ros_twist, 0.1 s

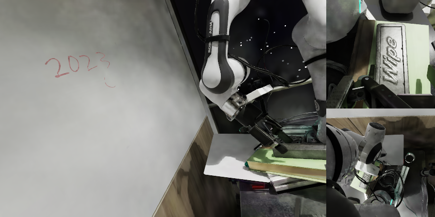R 165 96 112, -57 37 -74, 31 92 22, 78. Camera 212 608 451, 50 -85 -19, -83 -40 -39

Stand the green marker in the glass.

twist: {linear: {x: 0.081, y: -0.039, z: 0.021}, angular: {x: -0.01, y: -0.23, z: 0.96}}
gripper: {position: 0.078}
